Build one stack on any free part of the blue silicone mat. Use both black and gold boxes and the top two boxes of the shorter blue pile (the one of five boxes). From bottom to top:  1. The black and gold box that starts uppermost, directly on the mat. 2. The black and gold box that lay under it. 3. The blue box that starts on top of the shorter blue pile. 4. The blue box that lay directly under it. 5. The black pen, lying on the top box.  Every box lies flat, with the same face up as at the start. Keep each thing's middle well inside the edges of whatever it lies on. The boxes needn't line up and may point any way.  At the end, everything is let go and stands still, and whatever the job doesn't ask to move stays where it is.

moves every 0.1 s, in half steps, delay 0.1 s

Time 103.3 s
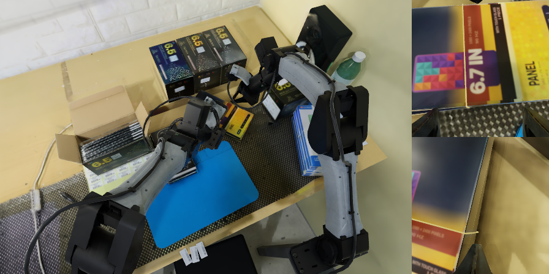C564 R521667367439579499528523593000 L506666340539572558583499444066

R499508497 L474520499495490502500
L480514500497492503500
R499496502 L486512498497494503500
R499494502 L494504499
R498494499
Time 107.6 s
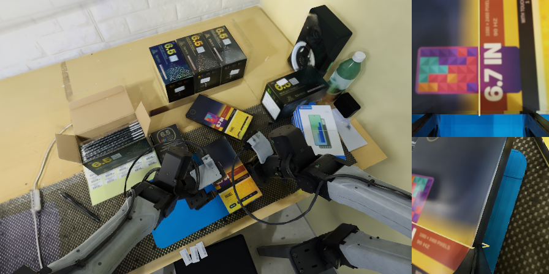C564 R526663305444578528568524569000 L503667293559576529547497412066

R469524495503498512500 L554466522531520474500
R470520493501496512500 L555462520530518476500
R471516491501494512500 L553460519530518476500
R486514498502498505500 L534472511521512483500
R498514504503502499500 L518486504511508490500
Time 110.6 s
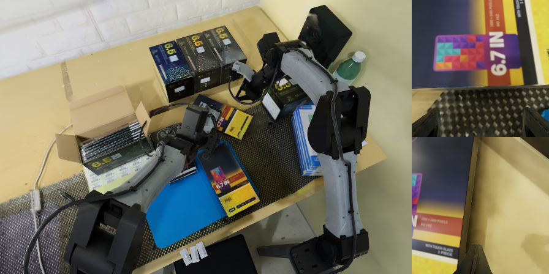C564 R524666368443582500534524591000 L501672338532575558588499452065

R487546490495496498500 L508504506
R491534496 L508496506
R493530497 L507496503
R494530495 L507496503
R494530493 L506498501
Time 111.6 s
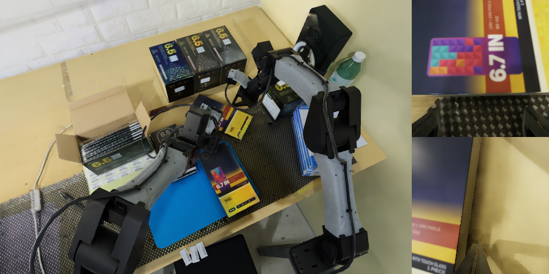C564 R522673367444583496532526591000 L503673340532573560588500453065

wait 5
R492500494500498500500 L498502499497500501500
R481502489500494500500 L498506499
R467502481500492500500 L498506499
R456500476500488500500 L498506499
R448500470500488500500 L499506497
R444498468500486500500 L498504499
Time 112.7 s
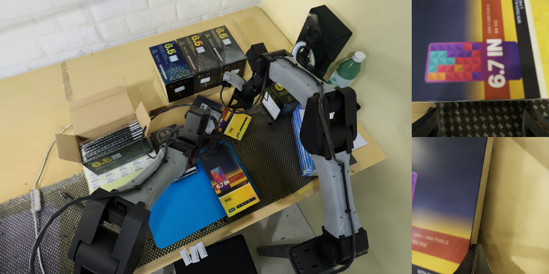C564 R517673364444583494528526592000 L503673339532573560588500453065

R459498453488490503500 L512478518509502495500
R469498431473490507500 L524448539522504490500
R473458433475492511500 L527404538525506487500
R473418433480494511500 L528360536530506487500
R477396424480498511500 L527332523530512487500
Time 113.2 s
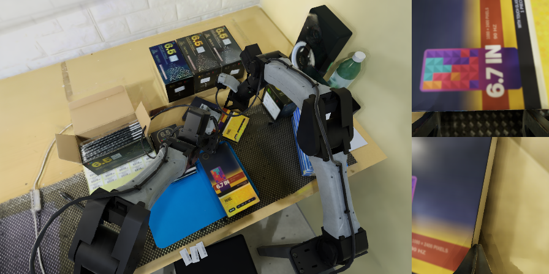C564 R514673363445583494526524593000 L502674339530574560589501454065

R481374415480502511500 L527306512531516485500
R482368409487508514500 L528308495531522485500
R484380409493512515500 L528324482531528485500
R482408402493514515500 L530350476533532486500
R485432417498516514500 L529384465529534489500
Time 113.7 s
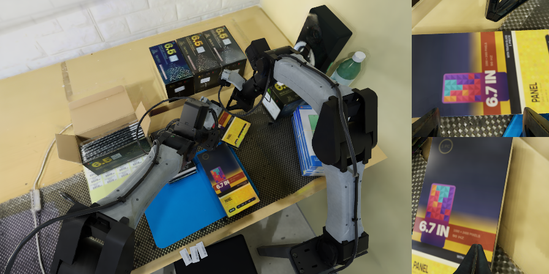C564 R515660352443582494530528591000 L503658336535571560586500449065

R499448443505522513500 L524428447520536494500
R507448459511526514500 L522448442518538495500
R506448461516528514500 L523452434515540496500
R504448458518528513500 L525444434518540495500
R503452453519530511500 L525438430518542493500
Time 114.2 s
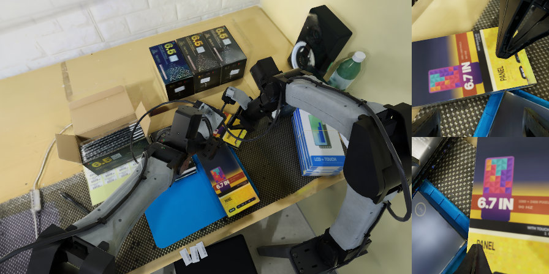C564 R517658333440580497540533586000 L504654325546569555576501435065

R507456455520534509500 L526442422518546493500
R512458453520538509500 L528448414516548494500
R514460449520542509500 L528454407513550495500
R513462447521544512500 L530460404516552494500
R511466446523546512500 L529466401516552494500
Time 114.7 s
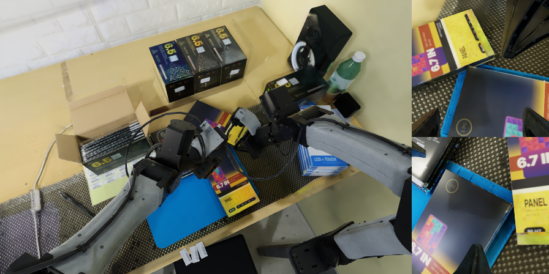C564 R520658316440579508552531580000 L505653312556569547562502422065

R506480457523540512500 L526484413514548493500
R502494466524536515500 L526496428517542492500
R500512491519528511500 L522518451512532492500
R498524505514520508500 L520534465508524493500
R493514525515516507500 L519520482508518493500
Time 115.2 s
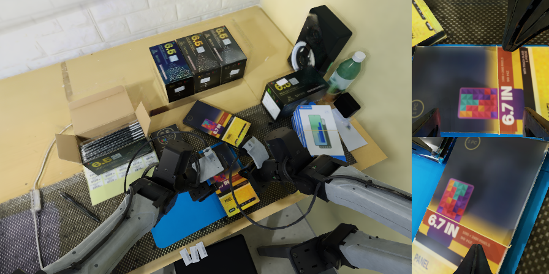C564 R523664300441578520562528573000 L506660298563569535547502412065

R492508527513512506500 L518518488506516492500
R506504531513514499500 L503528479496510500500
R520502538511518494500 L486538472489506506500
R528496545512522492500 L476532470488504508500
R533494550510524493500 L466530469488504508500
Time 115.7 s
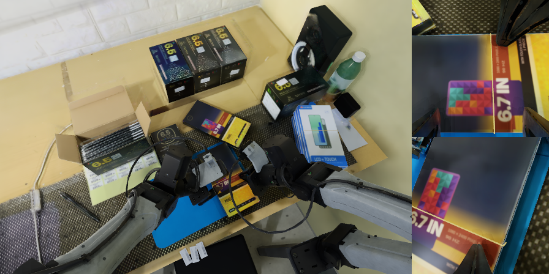C564 R524669300444579523566526571000 L506665296563570533545502411065

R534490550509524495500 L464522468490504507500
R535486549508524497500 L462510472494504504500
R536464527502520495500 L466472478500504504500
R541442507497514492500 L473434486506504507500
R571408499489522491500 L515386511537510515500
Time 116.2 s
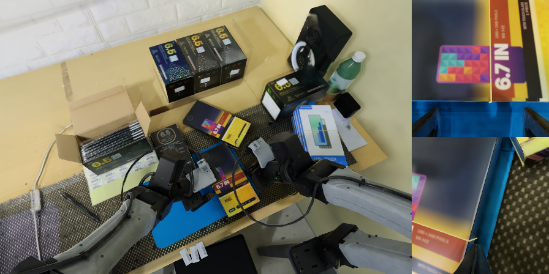C564 R530670303449582527572524565000 L500670292560574530546499411065

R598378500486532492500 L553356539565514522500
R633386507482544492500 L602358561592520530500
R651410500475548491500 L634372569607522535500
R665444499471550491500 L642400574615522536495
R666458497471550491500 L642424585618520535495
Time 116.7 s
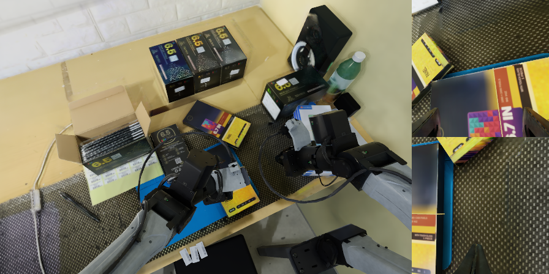C564 R552652308460586532588526540000 L517651297556565551532540414064

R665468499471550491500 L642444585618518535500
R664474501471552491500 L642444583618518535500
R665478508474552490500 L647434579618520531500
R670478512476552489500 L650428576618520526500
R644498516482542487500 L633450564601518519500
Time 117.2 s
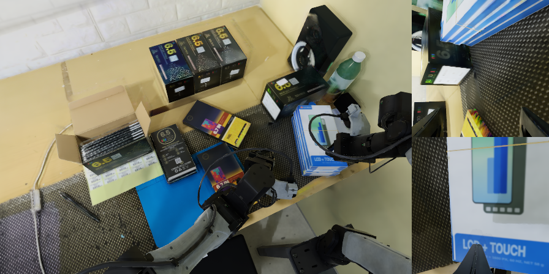C564 R587649312476593528596526496000 L547654309555540573501587451061

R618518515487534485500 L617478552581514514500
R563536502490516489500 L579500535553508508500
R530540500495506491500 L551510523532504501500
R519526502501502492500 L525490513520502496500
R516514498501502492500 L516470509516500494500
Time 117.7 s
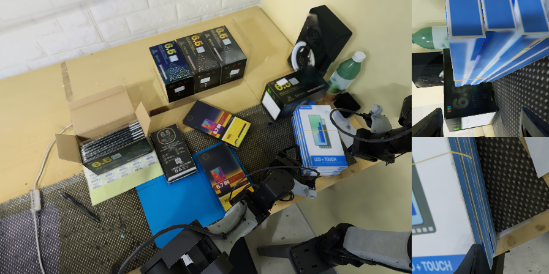C564 R601655314481596522595523478000 L565662316560522577488598482061

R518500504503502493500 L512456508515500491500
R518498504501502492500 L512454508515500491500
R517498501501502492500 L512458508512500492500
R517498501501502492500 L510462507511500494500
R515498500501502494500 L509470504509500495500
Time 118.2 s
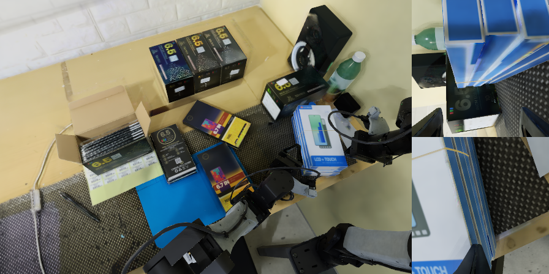C564 R601657314482596522595523478000 L566660317560518578489598485061

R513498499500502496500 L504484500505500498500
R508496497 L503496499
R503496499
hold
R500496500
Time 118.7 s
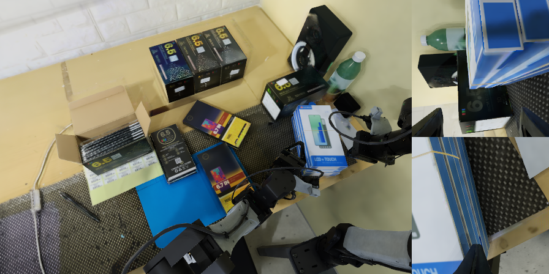C564 R603657314485596522595520478000 L567657317560515578491599488061

R500496500
R499496502
R499496502
R501496503
R500496504
R500496504
R500496504
R497472501 L488486501496498498500
R494448499502498501500 L478470501493494497500
R455434522506480505500 L439460508473482486495
R414434536507462508500 L401450515454468475495
R372456557510442511500 L375454521438456461494
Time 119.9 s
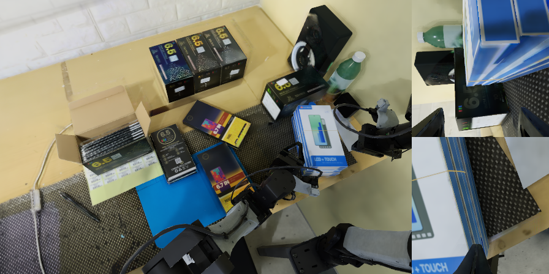C564 R603650318486596525596519481000 L565658317558518579492598483058

R349478568511432514500 L357462535430446451500
R346500571508430517500 L349494538423442448495
R347506574508430517500 L349530529416444452500
R349500579512428516500 L352548517412444452495
R349496584517428516500 L356546508412446452500
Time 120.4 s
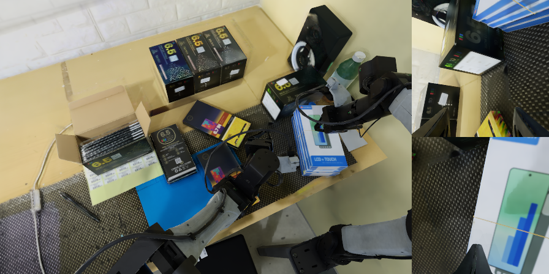C564 R575647331470593520594525525000 L542653325540536584528582451050

R349498584519426517500 L360536503413446450495
R348502581517426516500 L367526499414448448500
R349512579517426516500 L375516501414450446495
R349522573515426515500 L382506500418450444500
R359538562511432516500 L392500502426452445500
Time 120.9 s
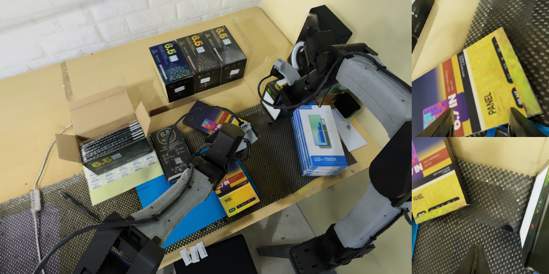C564 R547647350456589513570525567000 L515662332525565572566543438043

R367550552507436514500 L399506501431456449500
R393554538500448511500 L424524499444468458500
R413554529496458509500 L444550497456476467500
R438548516495470506500 L471578482465488480500
R455542508493480506500 L489586475472496490500
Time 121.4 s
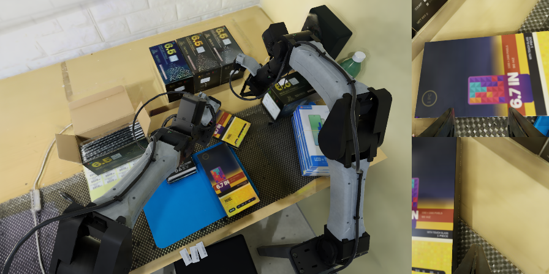C564 R526657368449586506542519589000 L497662340526575561588507452042

R466538502489486504500 L498572471476500494500
R471536502489492504500 L498562471481500494500
R475532491489492506500 L498550471483500494500
R479526478487494505500 L499542473485500493500
R480518476487494505500 L499530478487500494500
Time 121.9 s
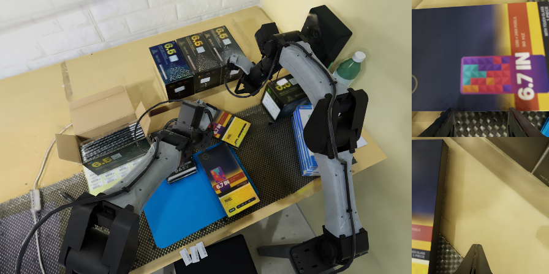C564 R524660372448586505539518590000 L496670338526578556588505452042

R480516476488494503500 L499526478490500493500
R481516478488494503500 L499524478489500495500
R481518478489494504500 L499526478489500495500
R483518479489496504500 L499518482491502496500
R488512482492498503500 L499512488493502497500
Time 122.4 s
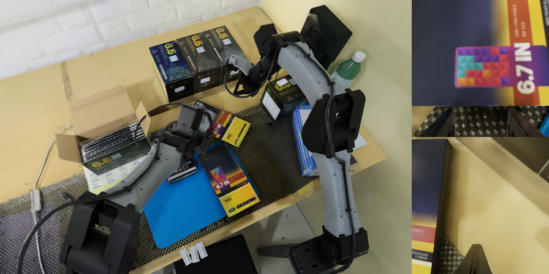C564 R522661371447585502537521590000 L497672337527579554588502452042

R493512486493498501500 L497506492
R500512491 L495502496
R502508496 L493502497
R503504499 L493504497
L493502497
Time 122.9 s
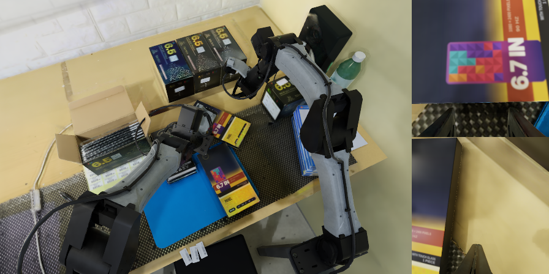C564 R521662369446584499536524590000 L497673336529580553587500451042

L495502496
L497502497
hold
hold
hold
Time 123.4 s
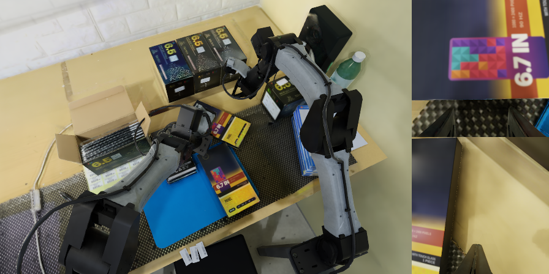C564 R521662369446584499536524590000 L496673336529580552588500452042

hold
hold
R503500499 L505492509
R502502496 L509488515
R502502495 L515486526503504499500
R501494498 L519486537503508499500
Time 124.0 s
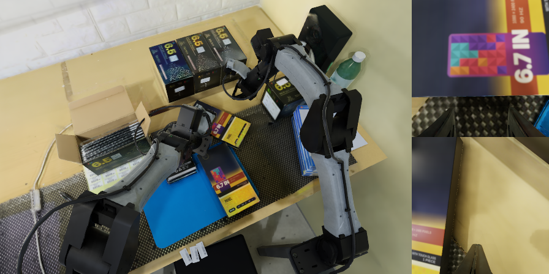C564 R521665367447585496536527589000 L497673336528581551588500452042

R498484505508500501500 L519492541503512499500
R497474512510500502500 L517496540502516501500
R496472514512500503500 L512496541503516499500
R495470515512500503500 L511492538504516500500
R495470515512500503500 L508468517505512498500
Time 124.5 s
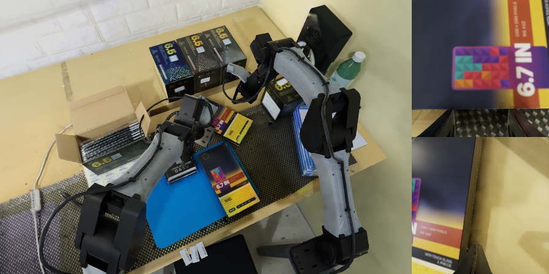C564 R522667366448585494537528589000 L499673343531581550586499448042

R495470515512500503500 L506446496507508499500
R496470514512500503500 L515428487509506495511
R497472512512500503500 L523406484511504494511
R498472510510500502500 L534402507517506492516
R500478504506500501500 L541408531520506489510
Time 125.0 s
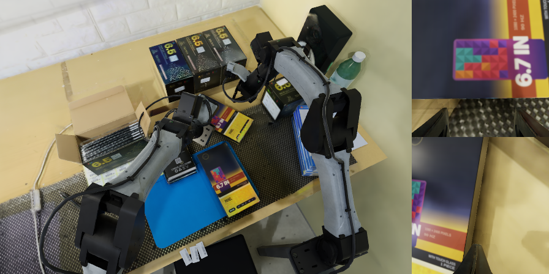C564 R521665367447585497536526589000 L498671342532581549585498447054

R500494500 L534434526517506492506
R501506498 L523458512513508495500
R501508498 L517490497505508498500
R501508498 L515494496503506497500
R501508498 L517482501508506497500
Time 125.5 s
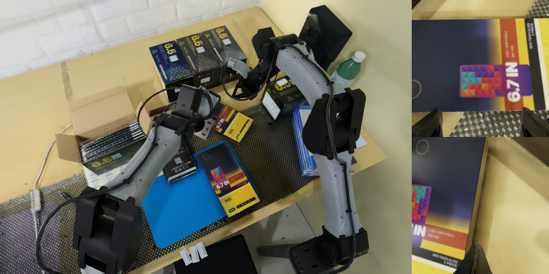C564 R521662368446584499536524590000 L500664345534578552584499446062

R501508498 L518478504508506497500
R501506498 L517478506508506497500
R500508500 L517476506510506498500
R500506500 L517476506510506498500
R500506500 L515476507510504498500
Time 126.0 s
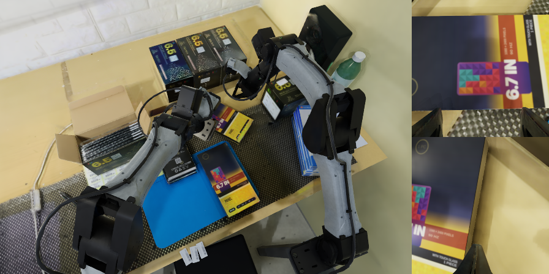C564 R521662368447584499536524590000 L500665344535578551584498446062

R500506500 L513478506508504497500
R500506500 L506482505505502498500
R500506500 L503484503
R500506500 L499486502
R500506500 L499486502
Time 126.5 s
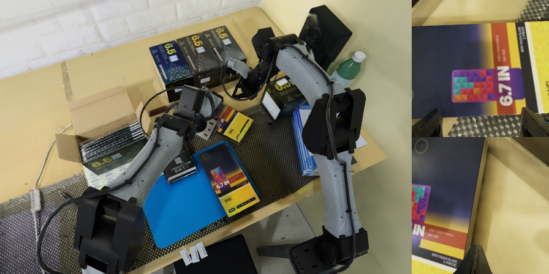C564 R521662368447585499536524590000 L502664345536577553583499444062

R500506500 L499486502
R500504500 L499488502
R500504500 L499488502
R500504500 L499492502
R500504500 L499496502
R500504500
R500504500
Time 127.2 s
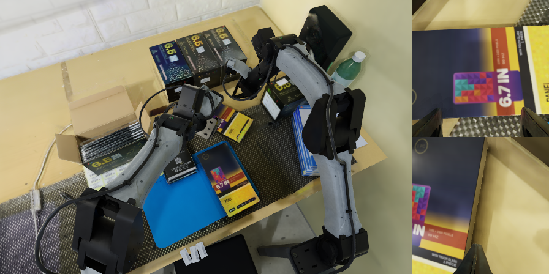C564 R521662368447585499536524590000 L502662345537576553583499444062

R500516496 L498512495
R499528493500498500500 L497524488500496500500
R501546487498496499500 L496546479
R500554485 L496564474500492500500
R500544489502494501500 L498566479500492500500
R500536491504494502500 L498558486502490501500
R498514499507496503500 L496530498504490500500
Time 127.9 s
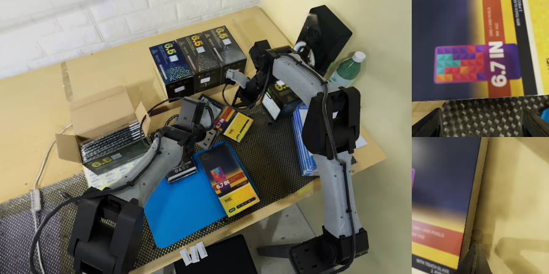C564 R522673365448585495534526590000 L502672339537577552582499443062

R498506499505498502500 L493516506504490500500
R498496499 L492506507504490500500
R498490499 L491506505502490501500
R500490496 L488510501499490502500
R501490494 L489514500497490501500
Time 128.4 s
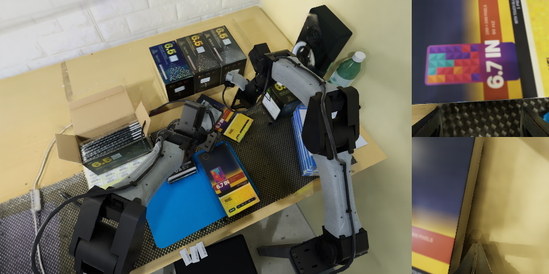C564 R522675365448585496534525591000 L503673340537575554583499444062

R500488496 L490512498497492501500
R499484497 L494510499
R499484497 L496504500
R498484499
R499486502
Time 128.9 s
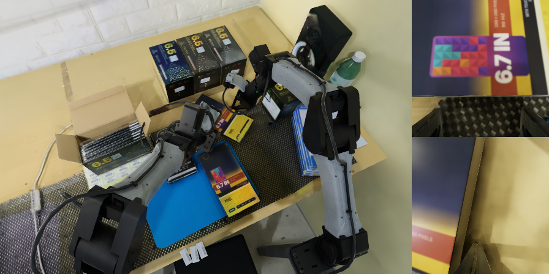C564 R522675365448585496534525591000 L501674340535576555585499447062

R499488502
R499490502
R499494502
hold
hold
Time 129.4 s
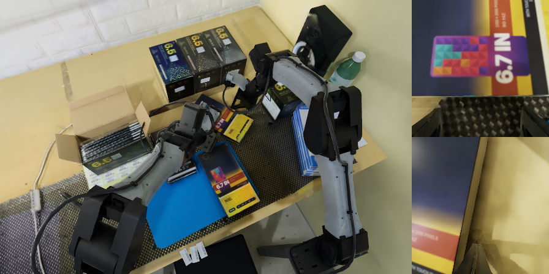C564 R522673365447585497533524591000 L501674340535576555585499447062

hold
R491500496499498502500
R483500490499496502500
R470500484499492502500
R461500478499490502500
R453500472499488502500
R448500470499488502500
R459500455489490506500 L513474519512502497500
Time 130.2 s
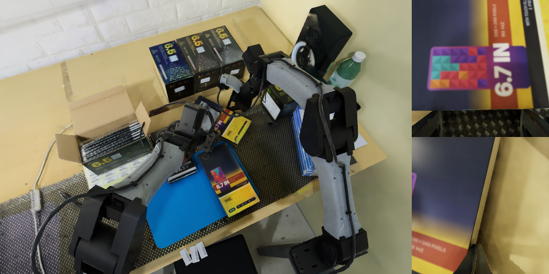C564 R517674363448585495529523593000 L501674340534576555585500448062

R463498435476490509500 L529448537525504489500
R466476434474492510500 L530430535523506488500
R467452433474494510500 L532412532520508489500
R469436427474498510500 L536390523520512489500
R471420423474502510500 L539368515523518488500
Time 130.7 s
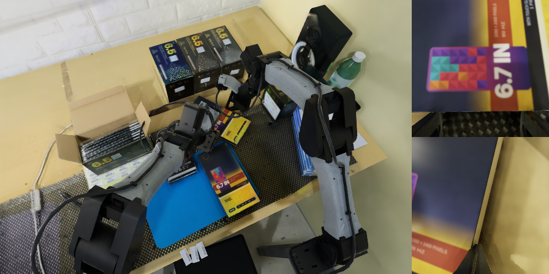C564 R516672362448585496529522593000 L501674340533577554585500448062

R473416413481510513500 L541368488523528488500
R475426403485516515500 L541378462521536487500
R481454382484522517500 L545396443524542486500
R478476378486524516500 L547412438526544485500
R481496375486526516500 L549432434524546485500
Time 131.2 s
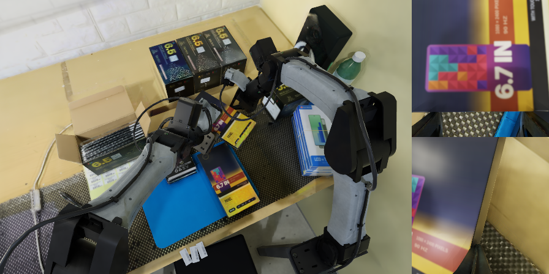C564 R518657351445583504538521590000 L501661331539577551579500439062

R485502382491528516500 L552440438526548485500
R485502386493530516500 L554442439527548484500
R487498391495530515500 L554440439528548482500
R487496396497530516500 L554440439529548480500
R488498398497530516500 L554440439529548480500
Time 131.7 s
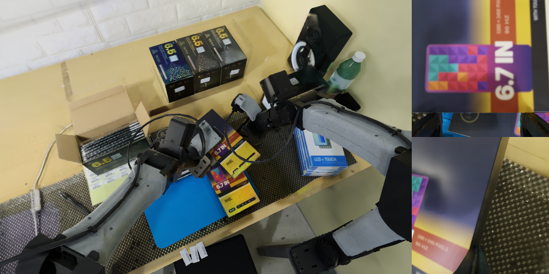C564 R522657328444582515555523581000 L501661312548578539565498424062

R488504405499530517500 L557448442527546479500
R486508408501528518500 L558454445527546479500
R483518425502522516500 L556468457525540478500
R479526440502516516500 L556478468526536477500
R475536463498508514500 L554494487523528478500
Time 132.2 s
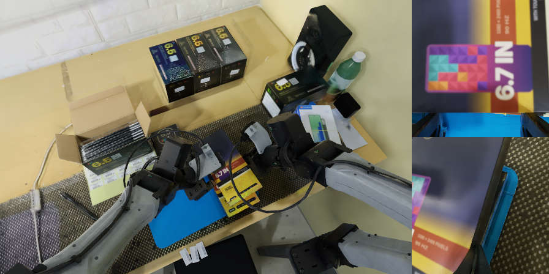C564 R525659309446579528567521571000 L501663297555578530550498413062

R474544475495502511500 L553510500518524480500
R473536486495500511500 L553502508518520480500
R474532490496498509500 L552502512515518481500
R485530493496500505500 L536508503508514486500
R500528500498502499500 L521510496502508490500
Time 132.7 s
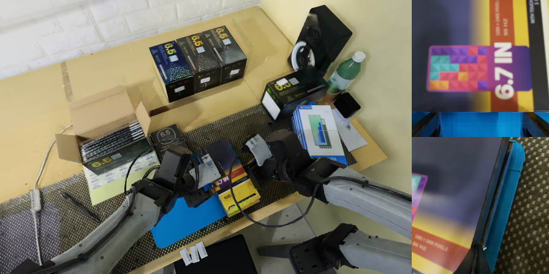C564 R526666305447580530571522567000 L501668294556578529546500411062

R509516509501506498500 L508502493501506492500
R518510519503510499500 L494500489499502493500
R522506525503514499500 L485496485498502495500
R525502528502514501500 L483494479498504495500
R529476518499512497500 L482462492503504497500
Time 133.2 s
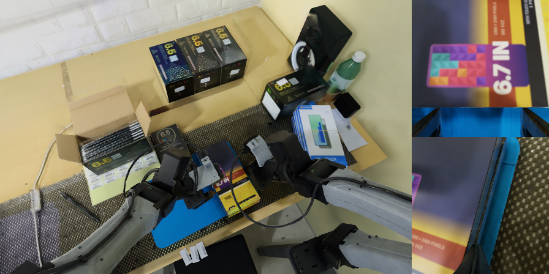C564 R528667305449580531572521566000 L501668293557577530546501411062

R533450504495510496500 L485436504509504500500
R565422492485518493500 L530412522537510510500
R597404489475526491500 L572400541565514522500
R638420496470540489500 L616424550584520533500
R656446495464546488500 L643450557597524537500
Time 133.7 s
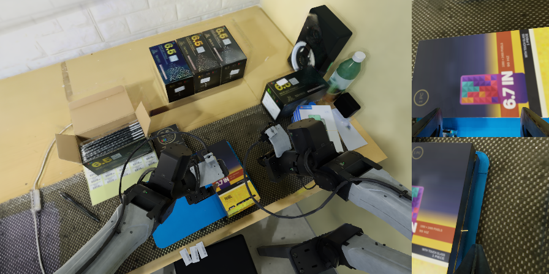C564 R539652308452580536580523556000 L506654296556571543542521412062

R669484494458550486500 L645468567604522538500
R670500497457550488500 L641484576605518540500
R671508500457550489500 L642486574607516539500
R669512503458552492500 L647472572611518536500
R670512508462552492500 L649470569610520534496
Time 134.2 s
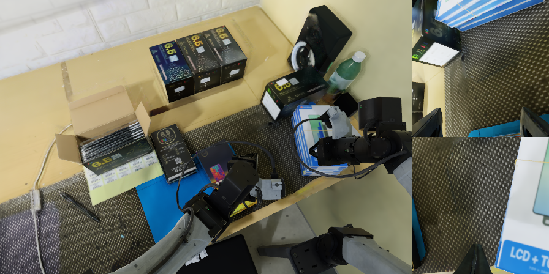C564 R574646312472589535596525515000 L537650303555549567514574435062

R672512513467552492500 L649476564608520533500
R647532515471544491500 L631508554589516527500
R621556514475534491500 L615538542572514521500
R563576497477518496500 L577562528542508514500
R527582493481506498500 L549574518522504510500
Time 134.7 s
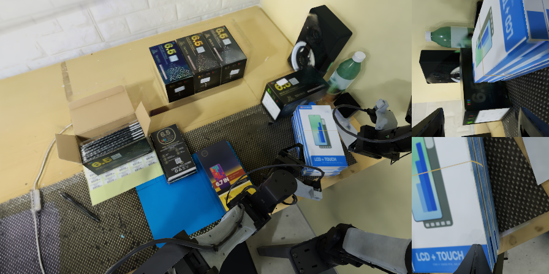C564 R601650315483595527595523481000 L565652313561519577493598481059

R515560491488502497500 L523544508511500505500
R514540493493502497500 L510514502509498500500
R518522499496502494500 L506504501507498499500
R515520500496504494500 L506506501
R515520496494504495500 L506510501
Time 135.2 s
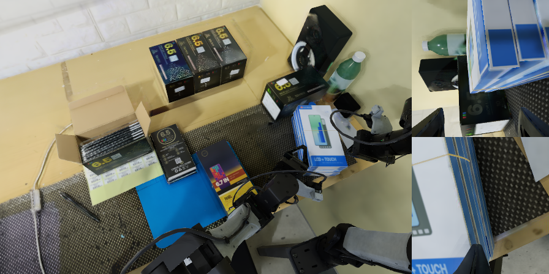C564 R602655314482595525595523480000 L568656314562516577491599487059

R513520495493504497500 L504512500
R516520494493504497500 L504512500
R513520495493504497500 L506512501
R511518494493504497500 L504514500
R509518495495504498500 L504516500
